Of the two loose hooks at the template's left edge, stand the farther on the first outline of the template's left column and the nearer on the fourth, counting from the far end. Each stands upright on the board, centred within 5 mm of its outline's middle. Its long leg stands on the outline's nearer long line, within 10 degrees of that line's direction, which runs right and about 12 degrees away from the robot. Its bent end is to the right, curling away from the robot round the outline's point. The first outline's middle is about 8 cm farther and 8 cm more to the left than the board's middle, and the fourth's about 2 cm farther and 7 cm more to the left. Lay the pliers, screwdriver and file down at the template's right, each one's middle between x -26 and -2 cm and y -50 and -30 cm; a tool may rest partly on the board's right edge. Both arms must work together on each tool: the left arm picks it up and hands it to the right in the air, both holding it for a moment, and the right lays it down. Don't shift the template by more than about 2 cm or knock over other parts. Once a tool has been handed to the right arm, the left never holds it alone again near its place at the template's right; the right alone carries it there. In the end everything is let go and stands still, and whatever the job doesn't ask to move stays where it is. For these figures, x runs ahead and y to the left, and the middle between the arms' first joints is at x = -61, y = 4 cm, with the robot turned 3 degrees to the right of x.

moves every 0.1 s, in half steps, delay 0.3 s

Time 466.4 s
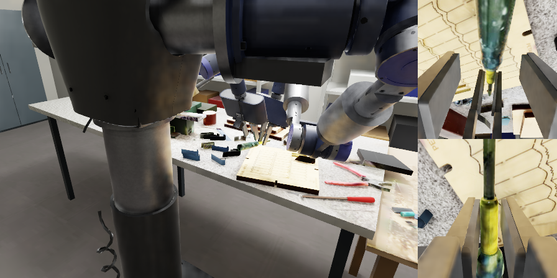C524 R554604473478597494567511427012e567571399 L540591461530591530430500571038e464512506

R690538396496554491490e587542414
R674518382496550486490e579528409
R716504345497564478490e599526382
R671498367497548481490e577516403
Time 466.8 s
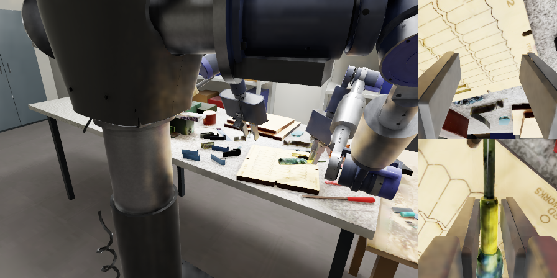C524 R604615450483599501520505402012e586581381 L540591461530591530430500571038e464512506

R563498444497518492490e530504461
R511500488
hold
hold
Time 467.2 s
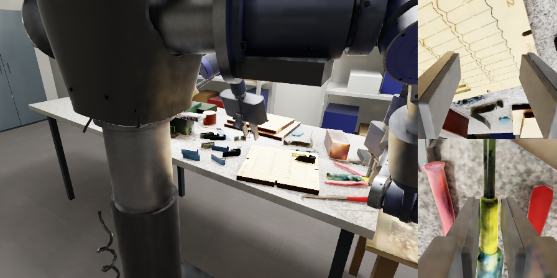C524 R635615428495600503489503401012e599584365 L540591461530591530430500571038e464512506

hold
L501498497496496498500e497506502
L504496495489486495500e491522508
L508492497479472490500e482544512
L509490503468458488500e469566518
L507492517460444486500e460584519
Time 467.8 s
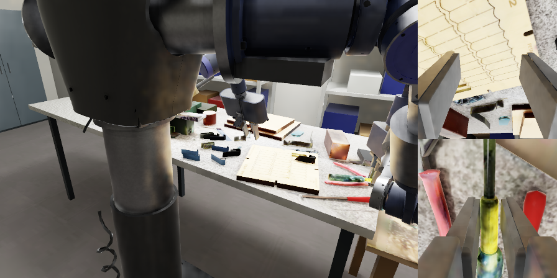C524 R635615428495600503489503401012e599584365 L541590459530591528427503568038e463515507

L502498532456432488500e449596517
L494510557453422490500e439606514
L481524580452416493500e427612510
L466538597454412499500e420608503
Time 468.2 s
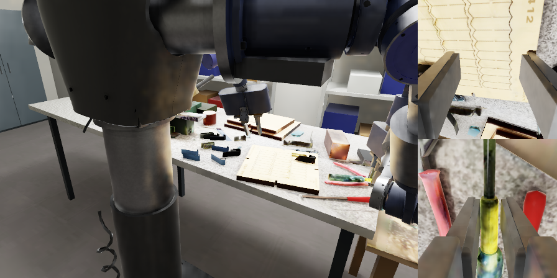C524 R635615427495600503489503401012e599584365 L543588463531594514408526529038e455531510

L448556606455408504500e416604496
L431568610459410508500e411598489
L418578607466416510500e415586484
L413578593473426513500e421570483
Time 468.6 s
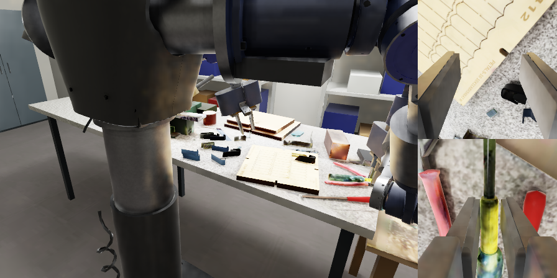C524 R635615427495600503489503401012e599584365 L536595482529596501414526456038e440552511

L415572578476438514500e433556482
L433554554483454511500e450540485
L459532529493474507500e470522491
L482514509497490502500e488510496
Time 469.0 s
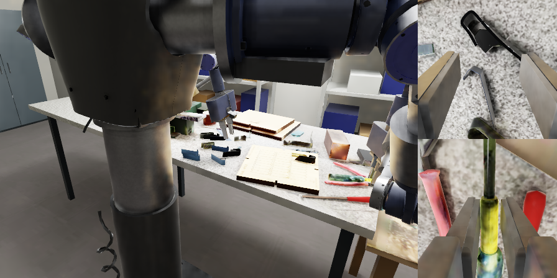C524 R635615427495600503489503401012e599584365 L519610503522597494452505413038e424568508

L496504501
hold
hold
hold
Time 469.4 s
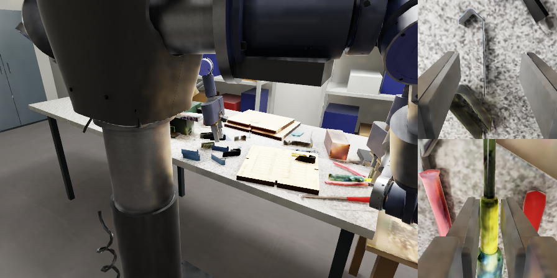C524 R635615427495600503489503401012e599585365 L513615508519598493463500407038e419572507

R498510501500500500506 L504512502500498500495
R500518500 L508522502500498500495
R500518500 L508522502500498500492
R500522500 L508522502500496500492
R500528500 L506526501500496500492
R500518500 L503516501500498500492
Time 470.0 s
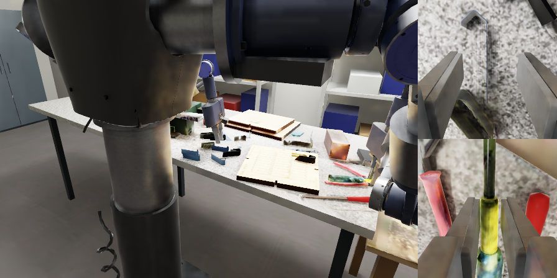C524 R635617428496600504489503401013e599585364 L514618508519598493464500407030e419572506

R499510498 L500512500500500500492
R500514500 L500514500500500500492
R500516500 L500518500498500501495
R500516500 L500518500
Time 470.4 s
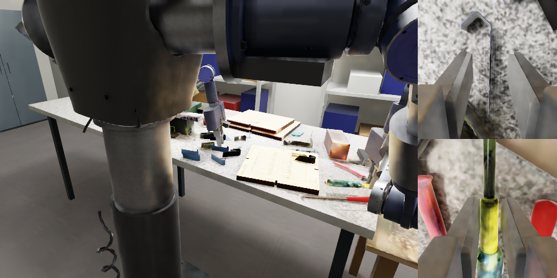C524 R635621428496600504489503401013e597586362 L515621508520598493466500406019e418573505

R500512500 L500514500
R500510500 L500510500
R500508500 L500508500
R499506498 L500506500
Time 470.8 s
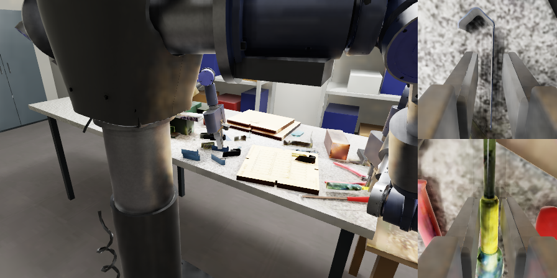C524 R635624428496600504489503401013e597587361 L515625509519598493466500406016e418574505

R499504498 L500504500
L500502500
R500500500500500500516 L500502500500500500495
R500500500500500500516 L500502500502500499495
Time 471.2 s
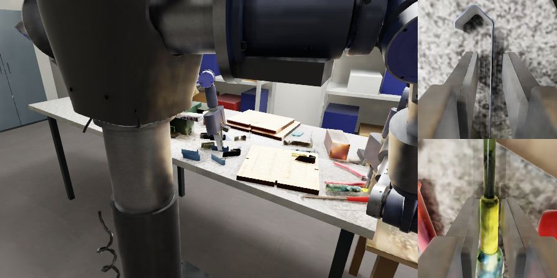C524 R635625428496600503489503401013e596587361 L515626509519598493466499406015e418574504

R500500500500500500505 L500502500500500500495
L500500500500500500495
L501498502502500499495
hold
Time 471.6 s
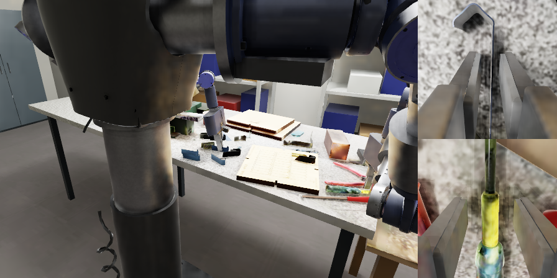C524 R635626428496600504489503401029e596587361 L515627508519598493466500406007e417574504

R500490500 L500488500
R500482500 L500476500
R501480502 L500474500
R501486502 L500480500500500500506
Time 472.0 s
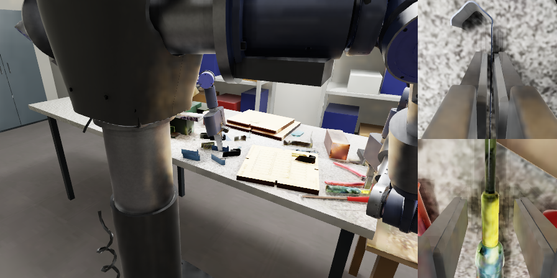C524 R634625428495600503489503401029e596587361 L515626508519598493466500406004e418574504

R500484500500500500506 L500480500
R500480500500500500506 L502474499
R501480502 L502472499
R501486502 L500480500
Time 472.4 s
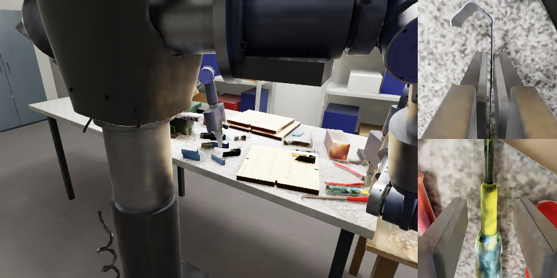C524 R634622428495600503489502401033e597586362 L515621508519598493466500406004e419573505

R500482500500500500512 L501480502
R500474500500500500512 L500474500
R500472500 L502470499
R500480500 L502478499
